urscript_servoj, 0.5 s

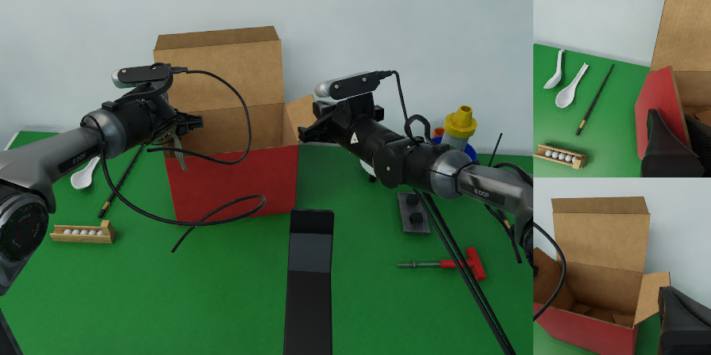R joints 29 101 -68 5 -14 -4, 470 -48 255, 86 45 -25, 46 -89 0, 0. L joints -20 97 -75 41 36 -60, 461 223 210, 71 15 -69, 20 -98 0, 15. Camera -196 11 752, 71 3 -70, 5 -100 0
servoj([0.5119, 1.7596, -1.1829, 0.0833, -0.2500, -0.0621]) # right
rq_move(255) # right
servoj([-0.3428, 1.6980, -1.3023, 0.7214, 0.6346, -1.0486]) # left
rq_move(216) # left

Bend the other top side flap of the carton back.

servoj([0.4355, 1.7160, -1.0664, -0.0293, -0.2804, 0.0218]) # right
rq_move(221) # right
servoj([-0.2922, 1.6549, -1.2233, 0.6871, 0.4906, -1.0887]) # left
rq_move(215) # left
